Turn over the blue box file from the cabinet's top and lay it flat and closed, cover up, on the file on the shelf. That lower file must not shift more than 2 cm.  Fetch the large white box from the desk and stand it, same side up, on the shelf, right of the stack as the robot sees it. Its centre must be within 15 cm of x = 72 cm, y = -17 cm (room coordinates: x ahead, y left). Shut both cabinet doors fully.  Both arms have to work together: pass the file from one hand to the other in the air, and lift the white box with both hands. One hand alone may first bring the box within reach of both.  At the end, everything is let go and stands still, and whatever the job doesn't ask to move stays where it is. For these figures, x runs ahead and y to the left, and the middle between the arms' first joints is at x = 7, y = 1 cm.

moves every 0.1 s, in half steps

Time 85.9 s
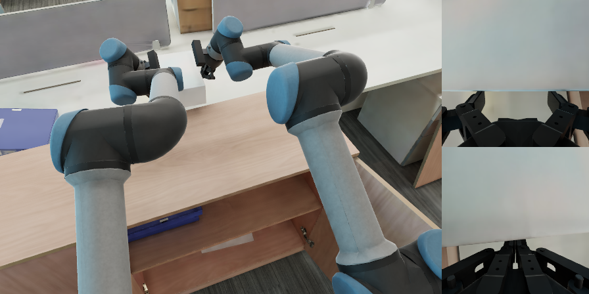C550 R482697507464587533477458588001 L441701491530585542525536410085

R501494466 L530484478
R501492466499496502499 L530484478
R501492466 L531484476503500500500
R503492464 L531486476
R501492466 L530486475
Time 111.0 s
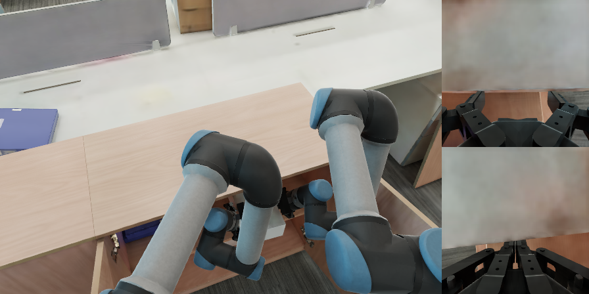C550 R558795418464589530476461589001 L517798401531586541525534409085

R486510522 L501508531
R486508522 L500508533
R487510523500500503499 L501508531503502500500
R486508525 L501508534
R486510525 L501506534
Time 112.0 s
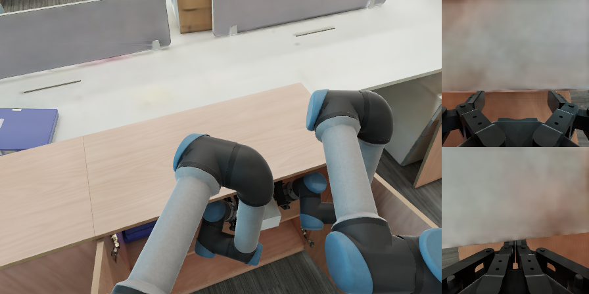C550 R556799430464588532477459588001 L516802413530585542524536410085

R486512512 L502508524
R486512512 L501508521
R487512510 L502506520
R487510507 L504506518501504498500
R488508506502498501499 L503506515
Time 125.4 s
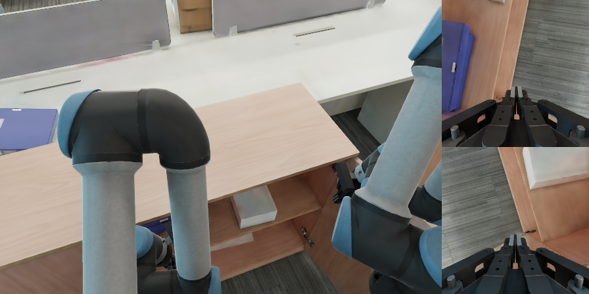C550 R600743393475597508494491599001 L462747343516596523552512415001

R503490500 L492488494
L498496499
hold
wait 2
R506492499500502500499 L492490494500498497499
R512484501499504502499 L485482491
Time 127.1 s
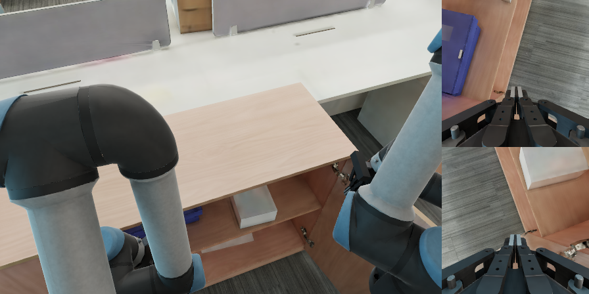C550 R607732394470595506499494600001 L451735338520595523558508419001

R517478508498504503499 L477478490500496497499
R517478508 L476478492
R518478506498502503499 L476478492502496497499
R519478508 L476478492502496497499
R519478508499502504499 L476478492501494496499
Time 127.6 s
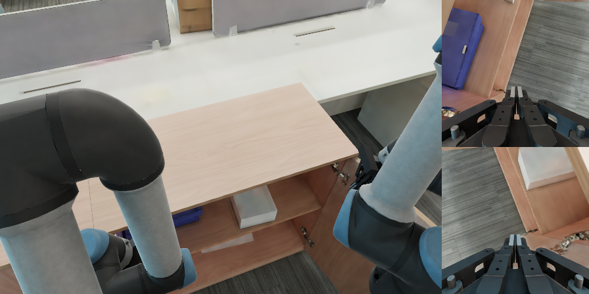C550 R610727395468595505501496600001 L446731335522595524561506421001

R514484505 L484484495
R514486505499504502499 L484484495
R515484507 L482484494501498498499
R519480508499502502499 L475478490500496497499
R519480505499502502499 L475478490500494497499
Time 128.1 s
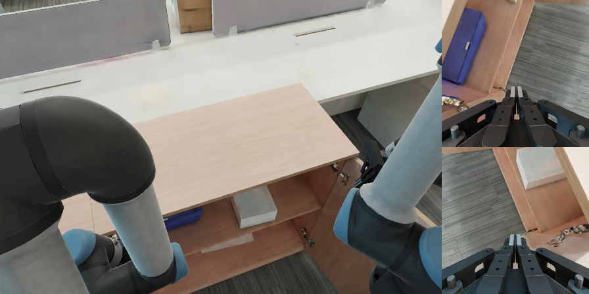C550 R614723396467594504503496600001 L442727333523594524563505422001

R519480505498502503499 L475478493
R519480508 L475478493500496497499
R519480508499502504499 L475478493501496496499
R519480508 L476478492501496496499
R515486504 L484484495
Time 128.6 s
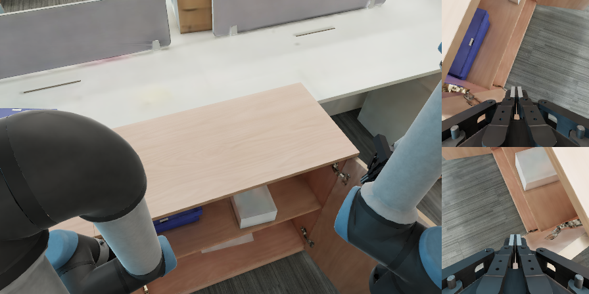C550 R617719397464593504504498600001 L437722331524594525565503424001

R516490505500502500499 L482486494500498500499
R519492505 L479486491501496498499
R525488507499502502499 L473482489
R526488505 L473482489500496497499
R526488505 L472480491
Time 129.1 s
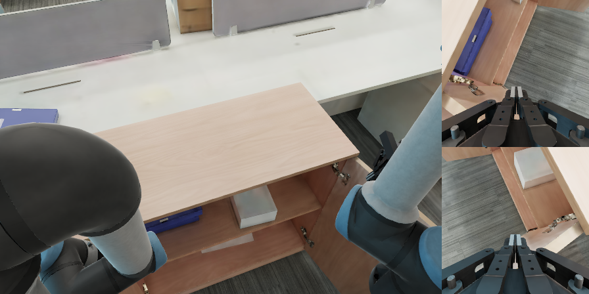C550 R621717397463593503506498600001 L432719329525593525567502426001

R526488505500502500499 L473482489500496497499
R525488507 L473480489
R526488505499502502499 L473482489501496498499
R518492503 L481486495
R520494503 L481492492
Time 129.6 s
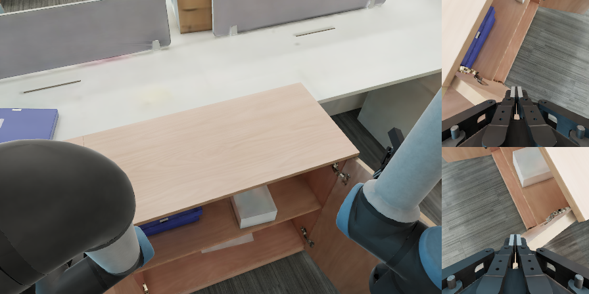C550 R626714398462593503507499600001 L427715326526593526569501427001

R524496506 L479492488501498498499
R531496506 L469492484
R529498505 L471492485
R530498503 L471492485
R530498503 L471490485
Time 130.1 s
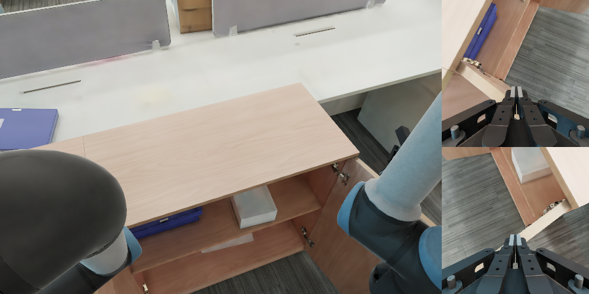C550 R632713399463593504507499600001 L421714322527593526569500428001

R530498503 L469490484500498500499
R528500504 L469492484
R520502503 L480494490
R519504502 L480498490
R520506500 L477500487
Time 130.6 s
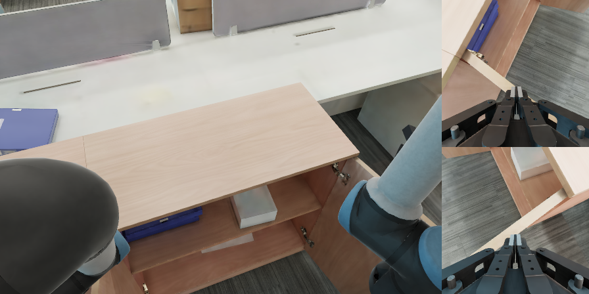C550 R637713400463593504507499600001 L416713319526593526570500429001

R524508501 L471502482
R523510503 L471502482
R525510504 L471504482
R523510503 L472504481
R526510502 L472506481
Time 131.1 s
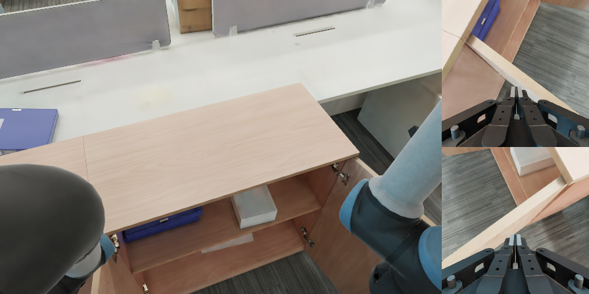C550 R642715400463593504507499600001 L410713315526593526570500429001

R524510501 L472506481
R519508502 L478504486
R509514502 L489516491
R503524500 L495526496
R503530500 L497536498
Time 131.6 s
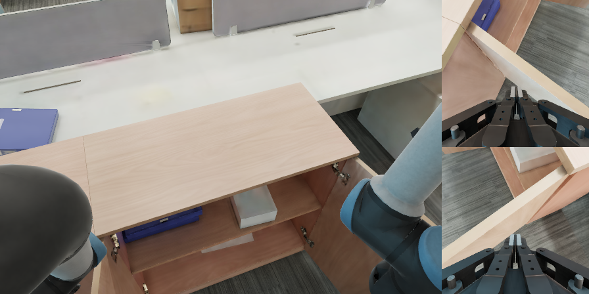C550 R645718401463593504507499600001 L406716313526593526570500429001

R501532498 L498534496
R498532499 L498536496
R498534499 L498536496
R498532499 L498536496
R497526498 L498528496
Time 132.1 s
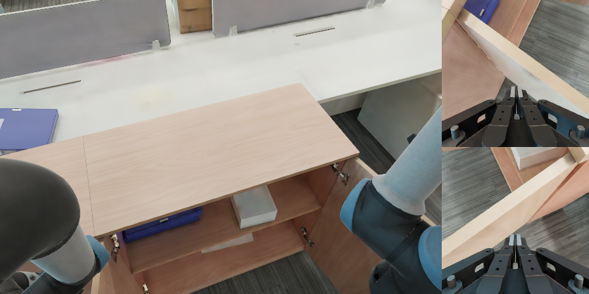C550 R646724401463593504507499600001 L406723313526593526570500429001

R488520496499494502499 L506520502498506499499
R479516494499488502499 L514514508500512500499
R479512491497492500499 L518510506500510500499
R483506489 L516506502500502500499
R486504489499504502499 L514504498498496499499
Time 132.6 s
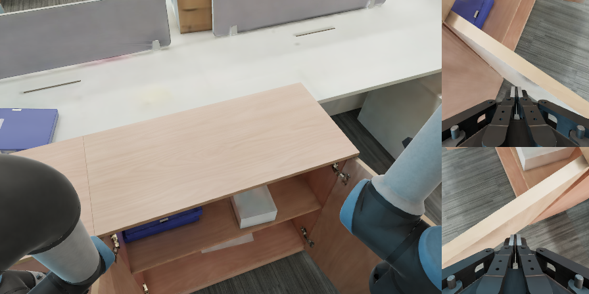C550 R643726399463593502503499600001 L408726314528593525567500425001

R487502490500504500499 L516502499500494500499
R487502490500506500499 L516502499500494500499
R489500489500506500499 L514500501500494500499
R487500490500506500499 L514500501500494500499
R489500491500506500499 L516500502
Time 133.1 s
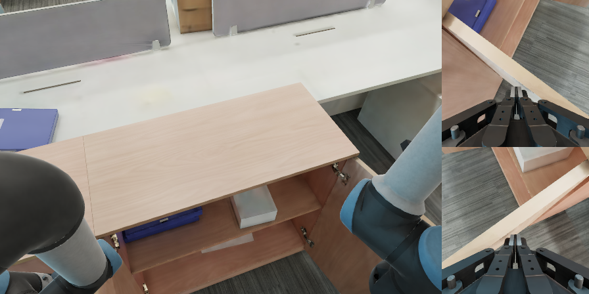C550 R640726397463593504507499600001 L412726313527593526571500429001

R486502489500508500499 L519500502500494500499
R484502488499508502499 L519500502500492500499
R481500485499510502499 L523500503500490500499
R479500484499510502499 L525500504500490500499
R475500483500512500499 L531500506500490500499
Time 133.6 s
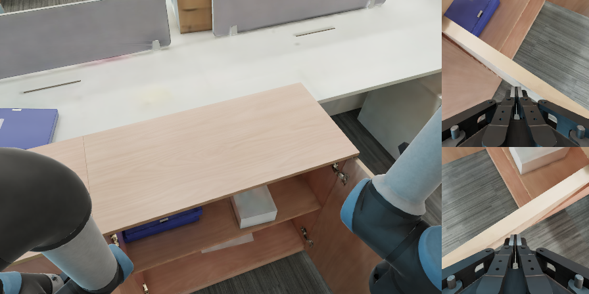C550 R636726394462592506514499599001 L416726314525593528575500434001

R471502485500514500499 L532500507500488500499
R468500485500514500499 L534500509500488500499
R468500485499514502499 L534502509500488500499
R469500484499514502499 L532502507500488500499
R469502484500514500499 L532504507500486500499
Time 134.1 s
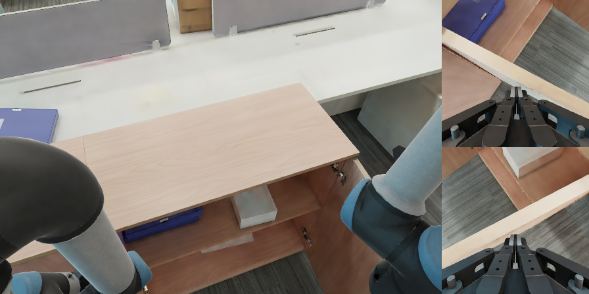C550 R630726391463592510524499597001 L423725316522593531581500441001

R473500486500512500499 L528502506498488499499
R472500491500512500499 L528504509498488499499
R471500492499512502499 L529502512500488500499
R466500491500512500499 L530502513500488500499
R465500493499512502499 L530502513500488500499
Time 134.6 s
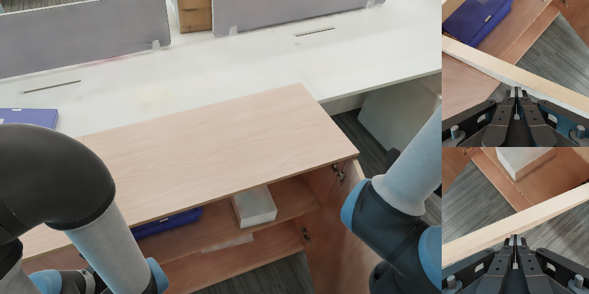C550 R624726389465593514534499594001 L430725318518593533587500451001

R463500492499514502499 L529502515498488499499
R465502493499514502499 L531504516498486499499
R468502493500512500499 L526502512498488499499
R467502497500510500499 L525502514500488500499
R466502499499512502499 L522502517500488500499
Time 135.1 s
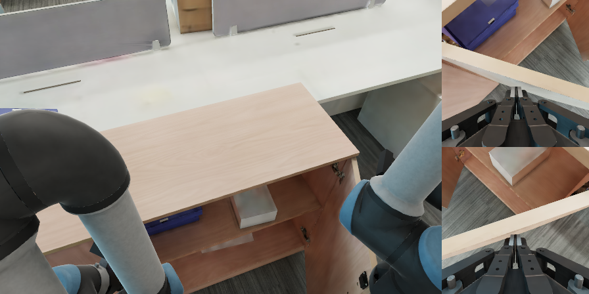C550 R617726388467593518544499590001 L436725322515592535592500460001

R462502501499514502499 L525504520500488500499
R462502501499514502499 L525502520500488500499
R462502501499512502499 L525502520499488502499
R463502499499512502499 L524502521497486500499
R467502500499510502499 L522502517498488499499
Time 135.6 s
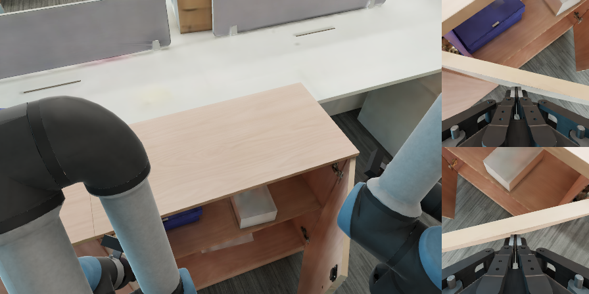C550 R610726389469593521553499585001 L441726327511593536595500470001

R468502503499512502499 L520502520498488499499
R465504506499512502499 L518502522500490500499
R464504507499514502499 L518502526499488502499
R464502507499512502499 L517502523500488500499
R464502507499514502499 L518502526500486500499
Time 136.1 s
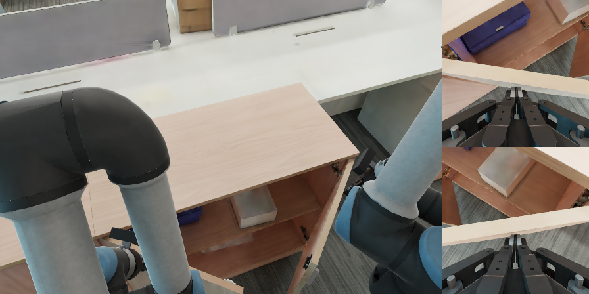C550 R604726391470593524561499580001 L444725332508593537598500478001

R464502507499514502499 L518502526500486500499
R468504505499512502499 L516502522498488499499
R471502508499510502499 L513502523498490499499
R471502511499510502499 L510502526500488500499
R469502514499512502499 L510502530499488502499
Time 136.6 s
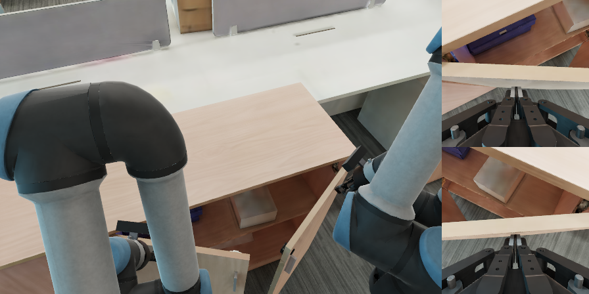C550 R597726393473592527569500573001 L448726339504593537599500489001

R469502517500514500499 L508500532499486502499
R469504517500514500499 L510500533500488500499
R469504517500514500499 L510500533502486501499
R473504515499510502499 L508500529500490500499
R477502517499510502499 L505500529500488500499
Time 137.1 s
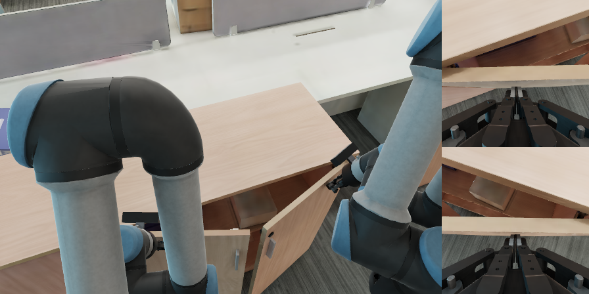C550 R590726397475592530576500565001 L450726345500593537600500499001

R478502521499512502499 L501500531500488500499
R479502524500514500499 L501500534502486501499
R478502526498514499499 L501500534500488500499
R478502526498512499499 L501500534500488500499
R476502524500514500499 L500498536500486500499
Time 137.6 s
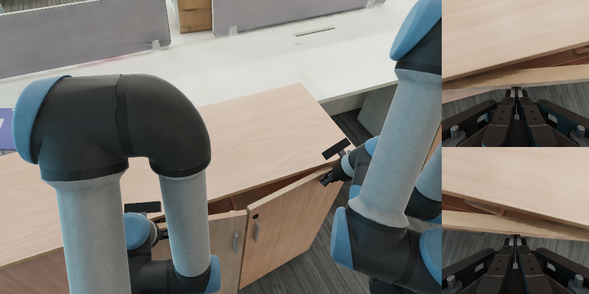C550 R586726403479593531582500557001 L450726352497593537600500510001

R480502520500512500499 L501498531502488501499
R490494503500506500519 L504490511502494501518
R501486488500500500519 L507484491500498500518
R507480478500500500518 L509478479500500500518
R507480478500500500505 L509478479500500500506
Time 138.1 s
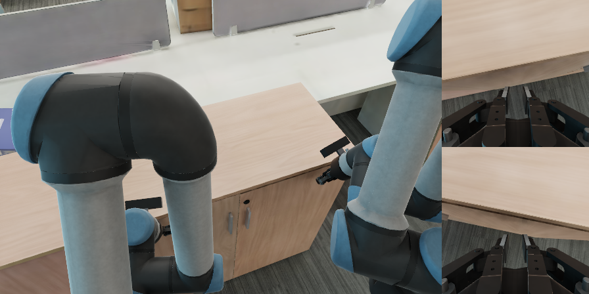C550 R585724402480592532585500553020 L451723353495593537599500514019

R507480478 L509478479
R505474486500500500540 L507472488500500500540
R503470492499500502540 L505470494500500500540
R501468496500500500540 L501466498500500500540
R501468496500500500540 L501468496500500500540
